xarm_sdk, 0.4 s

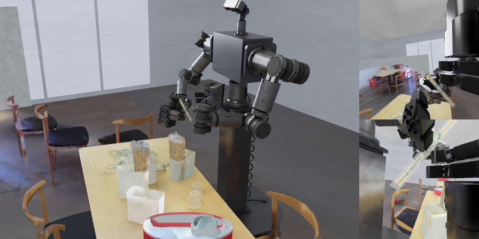R 281 -71 302, -56 83 -5, -65 -40 64, 15, tips -109 -55 139, -105 -73 133, -79 -87 133, -51 -80 42, -35 -102 41. L 276 73 401, 71 -69 -10, -53 -63 56, 56, tips -108 51 145, -126 108 146, -103 127 148, -47 84 40, -29 104 39. Camera 943 1677 945, -32 -88 -34, -94 34 0
right.set_servo_cartesian([281.4, -71.2, 302.1, 94.5, 49.9, -142.6])
right.set_gripper_position(77)
right.move_thumb(-109.4, -54.7, 139.3)
right.move_index(-105.0, -73.1, 132.7)
right.move_middle(-78.6, -86.5, 133.4)
right.move_ring(-51.4, -80.1, 42.2)
right.move_little(-35.1, -101.5, 40.8)
left.set_servo_cartesian([275.6, 72.7, 401.4, 100.1, -55.0, 37.6])
left.set_gripper_position(283)
left.move_thumb(-107.9, 50.8, 145.3)
left.move_index(-125.7, 107.7, 145.8)
left.move_middle(-103.5, 127.2, 148.3)
left.move_ring(-46.7, 83.5, 40.4)
left.move_little(-29.1, 103.9, 39.1)

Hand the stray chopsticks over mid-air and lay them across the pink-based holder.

right.set_servo_cartesian([272.3, -30.6, 339.3, 71.9, 47.5, -160.6])
right.set_gripper_position(61)
right.move_thumb(-109.0, -54.3, 139.6)
right.move_index(-105.0, -73.0, 132.7)
right.move_middle(-78.4, -86.3, 133.2)
right.move_ring(-51.5, -80.1, 41.9)
right.move_little(-35.3, -101.6, 40.1)
left.set_servo_cartesian([266.4, 20.2, 410.0, 94.9, -54.1, 36.4])
left.set_gripper_position(267)
left.move_thumb(-107.5, 50.0, 145.8)
left.move_index(-125.4, 107.4, 145.7)
left.move_middle(-103.3, 126.9, 148.3)
left.move_ring(-46.7, 83.5, 40.3)
left.move_little(-29.2, 103.9, 38.8)
